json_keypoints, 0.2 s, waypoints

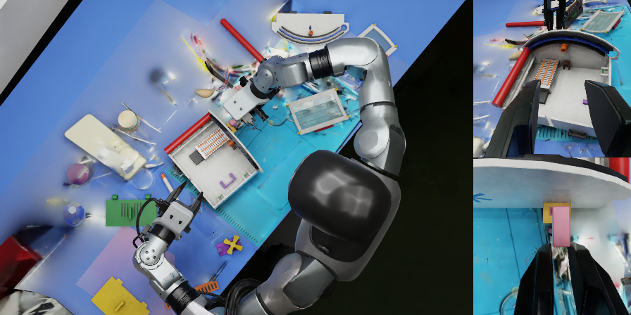R 288 -109 75, 15 47 -87, 96 -29 1, 11. L 274 108 153, 5 -93 -35, -98 2 -19, 35. Camera 130 154 1206, 10 -15 -98, -84 -55 0
{"right": {"points": [269.6, -165.5, 179.3, 273.0, -104.4, 74.9, 302.6, -113.4, 75.2]}, "left": {"points": [268.0, 219.9, 195.5, 246.8, 108.3, 148.1, 300.5, 107.2, 158.4]}}

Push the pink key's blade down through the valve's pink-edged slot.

{"right": {"points": [269.9, -164.0, 178.2, 278.4, -104.4, 74.0, 297.5, -110.2, 74.1]}, "left": {"points": [268.0, 220.0, 195.4, 246.5, 108.5, 148.0, 300.8, 107.3, 158.3]}}
